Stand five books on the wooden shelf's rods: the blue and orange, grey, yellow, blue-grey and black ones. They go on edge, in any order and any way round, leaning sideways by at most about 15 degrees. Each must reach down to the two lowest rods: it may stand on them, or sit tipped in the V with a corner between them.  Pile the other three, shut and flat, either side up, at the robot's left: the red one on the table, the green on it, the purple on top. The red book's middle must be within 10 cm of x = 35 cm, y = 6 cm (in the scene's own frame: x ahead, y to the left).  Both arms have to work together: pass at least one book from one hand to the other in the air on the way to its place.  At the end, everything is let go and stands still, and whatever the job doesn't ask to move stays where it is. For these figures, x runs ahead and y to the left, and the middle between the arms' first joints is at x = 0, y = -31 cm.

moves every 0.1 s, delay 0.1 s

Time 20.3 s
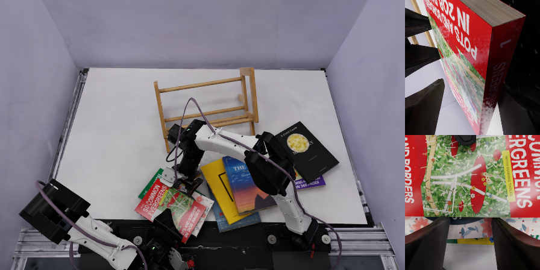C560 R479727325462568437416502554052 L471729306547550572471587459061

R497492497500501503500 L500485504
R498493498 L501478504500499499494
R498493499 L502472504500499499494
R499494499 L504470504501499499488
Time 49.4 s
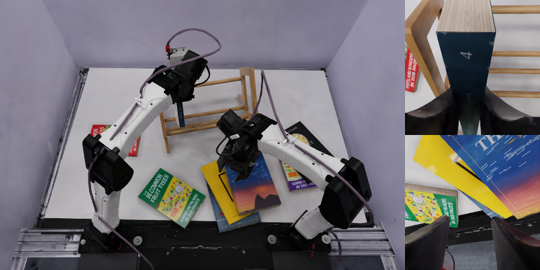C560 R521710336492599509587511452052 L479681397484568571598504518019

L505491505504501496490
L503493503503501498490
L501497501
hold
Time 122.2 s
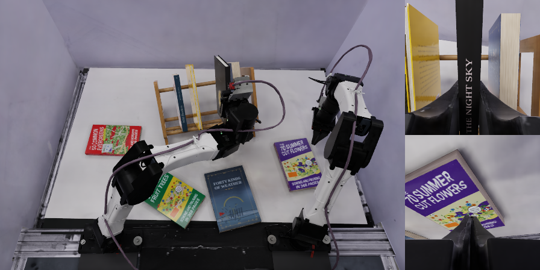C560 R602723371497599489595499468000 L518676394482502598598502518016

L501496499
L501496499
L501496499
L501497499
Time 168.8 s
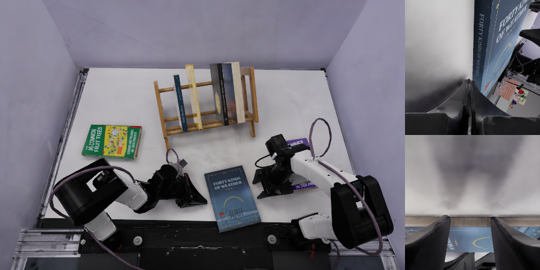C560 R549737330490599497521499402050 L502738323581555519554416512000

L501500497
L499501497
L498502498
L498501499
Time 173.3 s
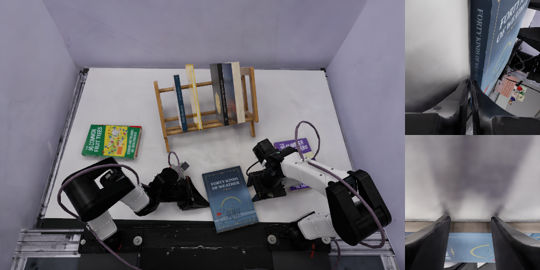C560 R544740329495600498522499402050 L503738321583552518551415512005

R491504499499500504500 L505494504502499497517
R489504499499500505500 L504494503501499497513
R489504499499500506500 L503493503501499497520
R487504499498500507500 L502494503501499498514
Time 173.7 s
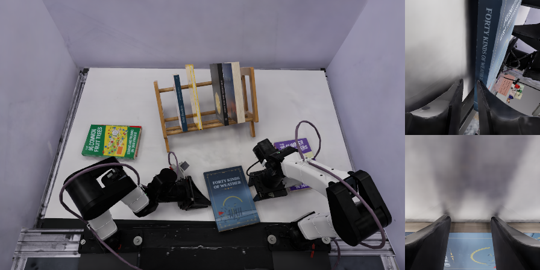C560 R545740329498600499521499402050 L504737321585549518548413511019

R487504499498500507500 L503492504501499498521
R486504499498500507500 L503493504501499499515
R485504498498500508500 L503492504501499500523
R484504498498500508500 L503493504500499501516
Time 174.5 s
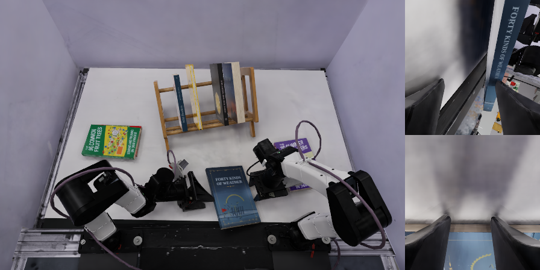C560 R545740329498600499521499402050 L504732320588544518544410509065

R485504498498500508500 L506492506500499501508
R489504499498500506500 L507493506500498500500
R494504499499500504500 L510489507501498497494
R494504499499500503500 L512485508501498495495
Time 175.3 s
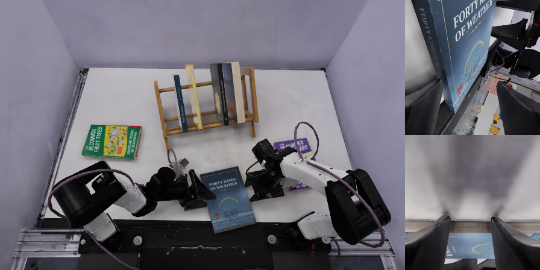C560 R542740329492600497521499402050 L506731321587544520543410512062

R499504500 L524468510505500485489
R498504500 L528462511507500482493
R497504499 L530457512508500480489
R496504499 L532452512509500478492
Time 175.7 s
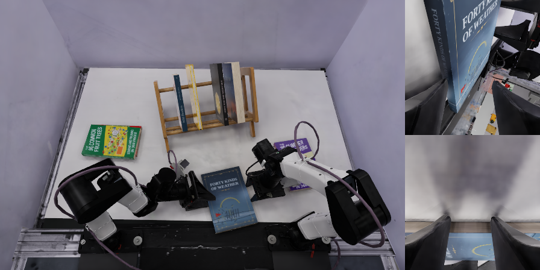C560 R543740329494600498522499402050 L506732321588544519541410514051

R494504499499500504500 L534442513510501478505
R492504499499500504500 L536431513512501478509
R491504499499500505500 L535432513512501479522
R491504499499500505500 L534435513512501480515
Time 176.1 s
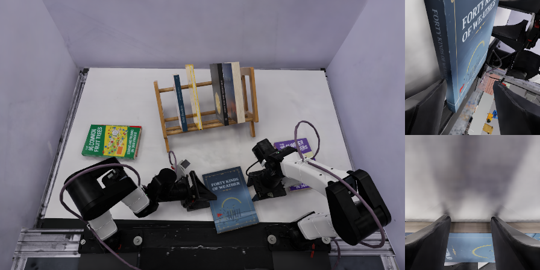C560 R544740329496600498522499402050 L507731321588542520540409515060

R491504499499500505500 L533437514511501479510
R491504499499500505500 L534433514511502479500
R491504499499500505500 L534433513511502479500
R491504499499500505500 L534433513511502479500
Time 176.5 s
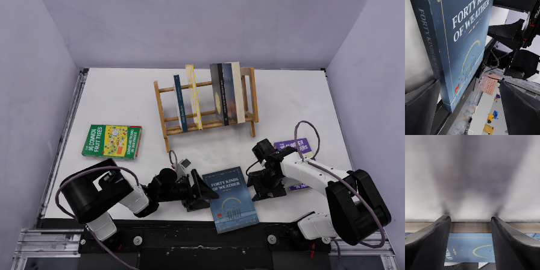C560 R544740329496600498522499402050 L508730321589542520540409515071

R491504499499500505500 L533433514511501479500
R491504499499500505500 L533433514511502478500
R491504499499500505500 L533433514512502478500
R491504499499500505500 L533433514512502478500
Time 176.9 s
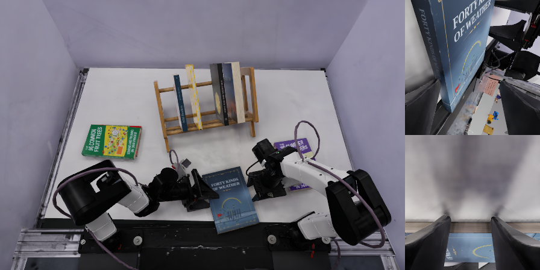C560 R544740329496600498522499402050 L508730321588543520541410515071

R491504499499500505500 L533433514512502478500
R491504499499500505500 L533433514512502478500
R491504499499500505500 L533433514512502477500
R491504499499501505500 L533433514512502477500
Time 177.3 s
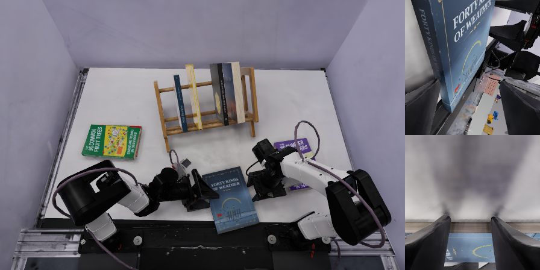C560 R544740329496600498522499402050 L508730321588543520541410515071

R491504499499500505500 L533433514512502477500
R491504499499500505500 L533433514512502477500
R491504499499500505500 L533433514512502477500
R491504499499501505500 L500500500500500500500
R491504499499501505500
R491504499499500505500
R491504499499500505500 L501498500
R495501500499500504500 L501498500
R503496501500500501500 L501498500
R507493502500500500500 L501498500
R507493502 L501498500
R506493501 L501498500
R504493502 L501498500
R503493501 L501498501
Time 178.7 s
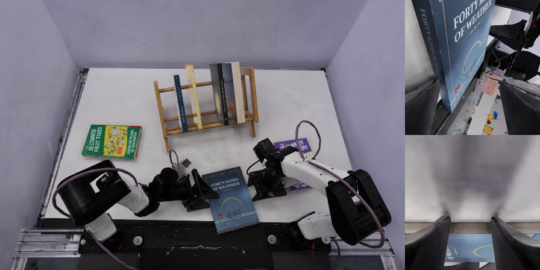C560 R544740329495600498522499402050 L508730321588543520541410515071

R503493501 L501498500
R503494501 L501498500
R503494501 L501498500
R502495501 L501498501
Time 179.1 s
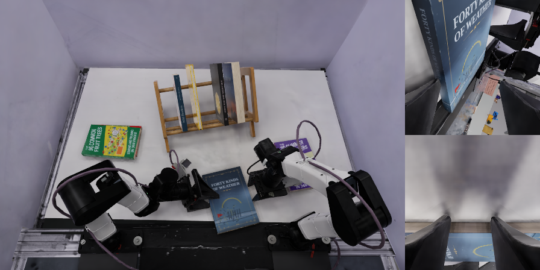C560 R545739329495600498522499402050 L508730321588543520541410515071

R501496501
R500497502
R499498503
R499498503
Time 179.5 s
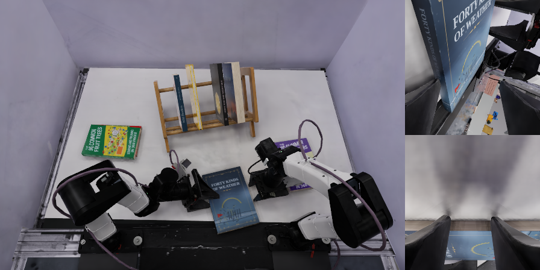C560 R545738329495600498523499403050 L508730321588543520541410515071

R499499502
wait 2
L498497499
L493494498
L491492497
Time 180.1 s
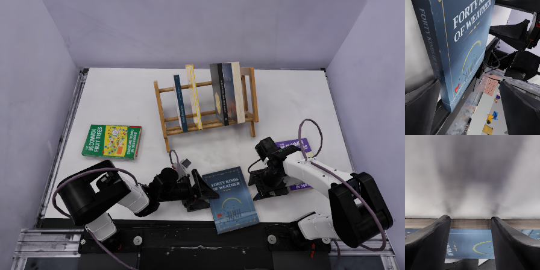C560 R545738329495600498523500403050 L508729321588543520540410515071

L491495496
L490503496498500503500
L490513495496500505500
L489516495496500506500
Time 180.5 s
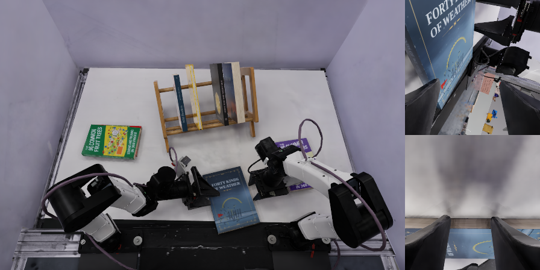C560 R545738329495600498523500403050 L508725321590538521537408513071

L490514495497500505500
L490513496497500505500
L492511496497500504500
L496507498499500503500
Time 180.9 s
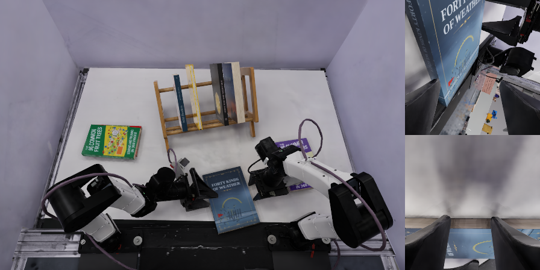C560 R545738329495600498523500403050 L506727321588542520540410516071

L498502499
hold
hold
hold
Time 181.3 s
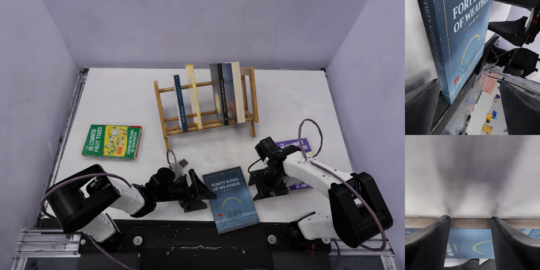C560 R545738329495600499523500403050 L506728320588543520541410516071

hold
hold
R512486503 L491487500
R523471506500500502500 L481475500
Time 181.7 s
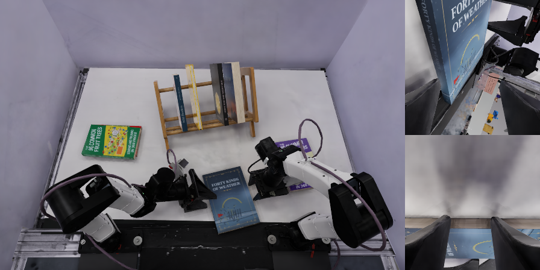C560 R545738329495600498522500403050 L505728320588544520541410515071

R526473506 L478489498501501503460
R521483499499497502500 L480511495500502508460
R513498489496494501500 L484538490496504514460
R506509486494493501500 L490544490494503514467
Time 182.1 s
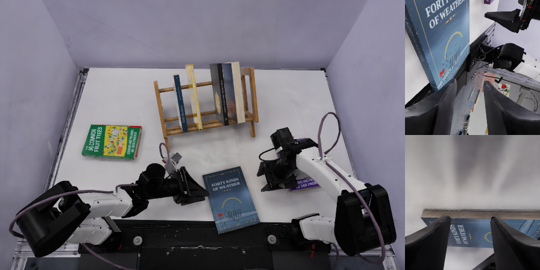C560 R552730334493600502519504402050 L500724321587544522542410512028

R503513489495495501500 L498532495497502509472
R502517490496496501500 L504524499500501506487
R501519490495497501500 L507517501501501503500
R501518491496498501500 L509509503504500501500
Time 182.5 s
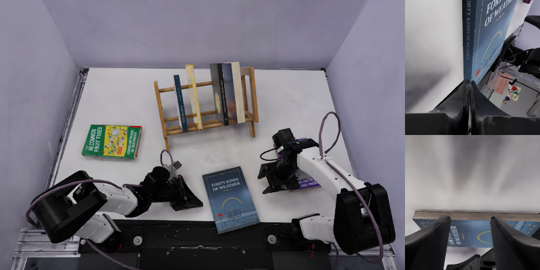C560 R553732332492600499522501402050 L498734319582554517552416516000

R501516495497498501500 L510505505504499500500
R501515495 L510504506504499500500
R501515495 L510504507504499500500
R501516494 L510505508504499500500
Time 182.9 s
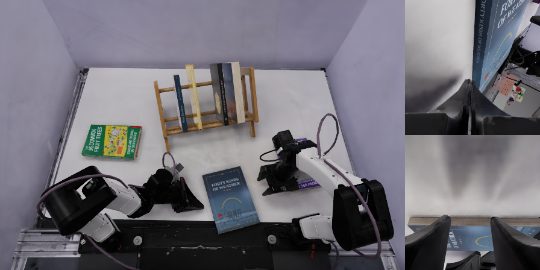C560 R553734332491600498522500402050 L499737318581556517554417515000

R501514494 L510501507504499499500
R501512494 L511497508504499498500
R501509494 L511494508504499497500
R501509494 L510494508503499497500
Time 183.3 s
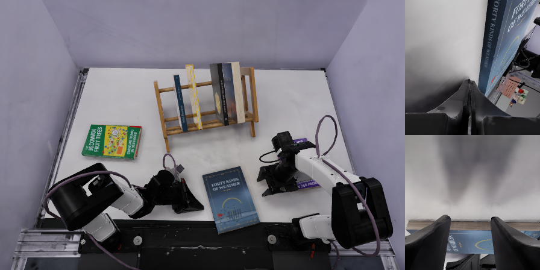C560 R553735332491600498522501403050 L499739318580557518555418515000

R501507494 L509495507503499498500
R500504497 L509495507503499498500
L509495506502500498500
L507495506
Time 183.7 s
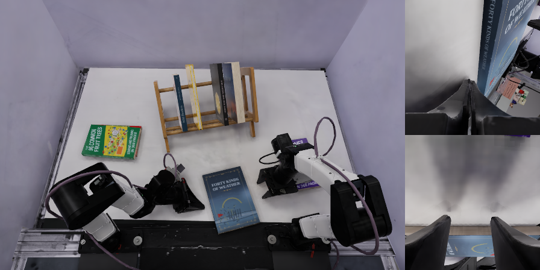C560 R553737331491600497523499403050 L500738319581556519554417513000

L504497504
hold
hold
hold
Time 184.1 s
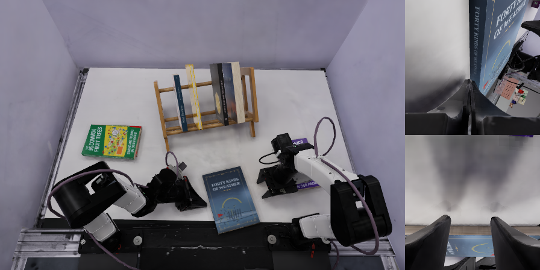C560 R553737331491600497523499403050 L502737320581555520553416512000

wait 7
R501502500 L498505497499500502500
R502504500 L496510496498500503500
R502504500 L498511497498500503500
R501503501 L501509499
R500501503 L505505501
R500500503 L506505501
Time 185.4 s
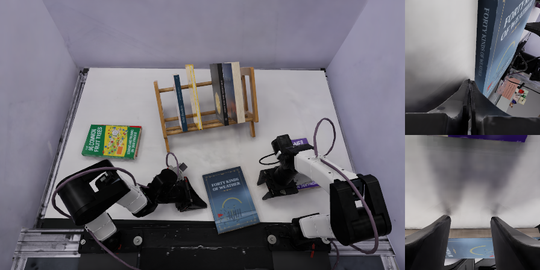C560 R553738330491599495523498403050 L502739320581555518554417513000

R500500503 L509505502
R500500502 L510505504500498503500
R499500502 L511505505500497503500
R499501501 L511505506499497503500
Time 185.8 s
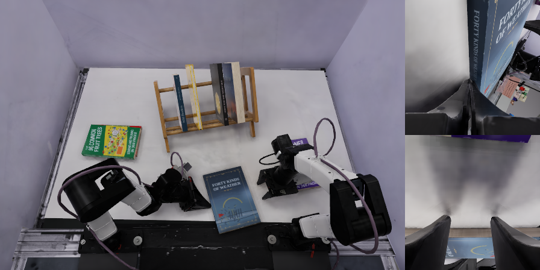C560 R553738330491599496523498403050 L506739320582555517554417511000

R496503500 L508505506499496503500
R492505498 L506505505499496503500
R493505498 L501505504499496503500
R492504498 L502504504499496502500
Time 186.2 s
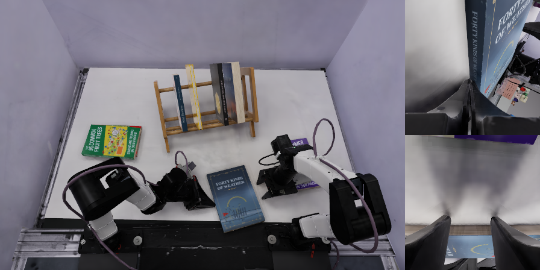C560 R552739330491600496524498403050 L509739320582555517554417511000

R492504500 L503504505499497502500
R492504499 L504503505499497502500
R491504498 L505502505499497501500
R492503497 L506501505499497501500
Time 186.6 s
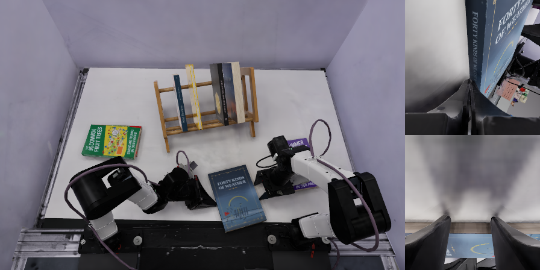C560 R550740330490599497525499403050 L510739321582555517554417511000

R492503497 L507500505499497501500
R493504497 L507500505500497501500
R493504497 L507500505500497501500
R493504497 L507500505500497501500
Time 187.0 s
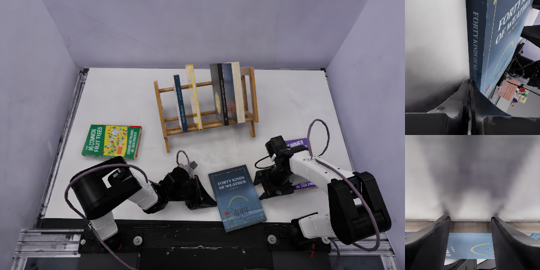C560 R550740330492600497525499403050 L510739321582555517554417512000

R493504497 L507500505500497501500
R493504497 L507501505
R493504497 L507500505
R493504497 L507500505
R493504497 L507500505
R493504497 L507500505
R493504497 L507500505
R493504497 L507500505
R493504497 L507500505
R493504497 L507500505
R493504497 L507499505500497500514
R493504497 L508499506501497499506
R493504497 L508498506501497498508
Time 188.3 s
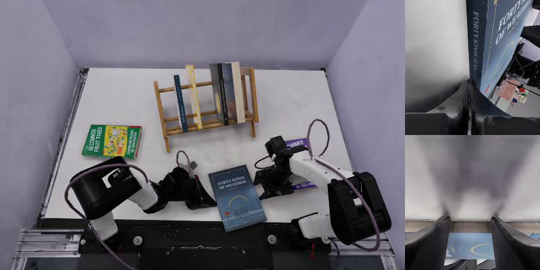C560 R551740330494600498524499403050 L511738321582554517553416512005

R491504497499502503500 L507499506501497498500
R491504497499502503500 L507497506502497497507
R490504497499502503500 L507497506502497497507
R490504497499502504500 L506496506502497496511
